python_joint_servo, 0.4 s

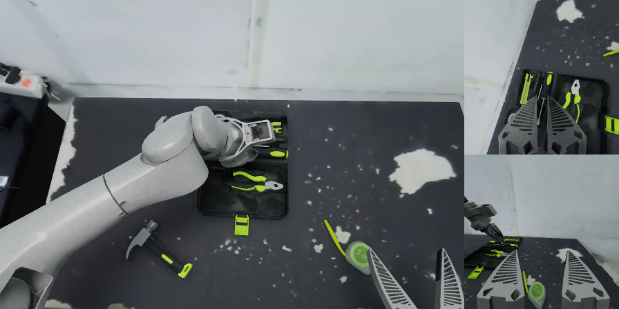R joints -143 3 9 -167 4 -23 6, 365 -263 210, 94 -1 -33, 0 -100 4, 119. L joints -3 35 80 -93 -25 55 -40, 633 15 97, 31 -33 -89, -95 -19 -26, 23. Camera 330 56 808, 37 1 -93, 1 -100 -1
right.servo_j([-2.489, 0.056, 0.157, -2.915, 0.065, -0.409, 0.096])
right.gripper.move(0.119)
left.servo_j([-0.050, 0.607, 1.397, -1.617, -0.441, 0.951, -0.697])
left.gripper.move(0.023)

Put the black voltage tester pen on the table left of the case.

left.servo_j([-0.166, 0.352, 1.537, -1.211, -0.328, 0.711, -0.898])
left.gripper.move(0.022)
